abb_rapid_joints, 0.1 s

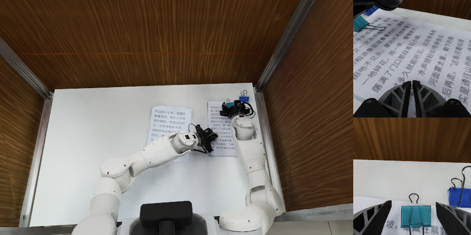R joints -70 -57 72 -71 37 28 -3, 606 -332 35, 82 3 -57, 3 -100 -1, 57. L joints 39 -87 -2 -60 -50 18 -6, 444 -237 10, 29 -74 -61, -93 -37 0, 3. Camera 34 -26 1227, 40 -2 -92, -5 -100 -1
T_ROB_R: MoveAbsJ [-70.2,-57.2,72.4,-71.4,37.4,27.8,-3.2], vmax, fine, tool0;
T_ROB_R: g_MoveTo 56.6;
T_ROB_L: MoveAbsJ [38.6,-86.8,-1.6,-59.9,-50.4,18.5,-5.5], vmax, fine, tool0;
T_ROB_L: g_MoveTo 2.8;

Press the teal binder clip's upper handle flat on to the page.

T_ROB_R: MoveAbsJ [-79.6,-54.2,76.4,-82.0,39.1,26.3,-5.8], vmax, fine, tool0;
T_ROB_R: g_MoveTo 57.2;
T_ROB_L: MoveAbsJ [38.6,-86.8,-1.4,-59.7,-50.5,18.9,-5.7], vmax, fine, tool0;
T_ROB_L: g_MoveTo 2.2;
